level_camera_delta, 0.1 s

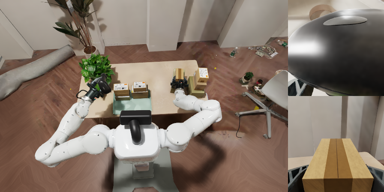R 288 1098 798, 11 17 98, 99 0 -11, 64. L -311 908 643, 53 -11 84, 50 84 -21, 50. Camera 1256, -1 87 49, 100 2 0

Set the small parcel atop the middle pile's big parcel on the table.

R497494500500500500460 L500500500500500500455
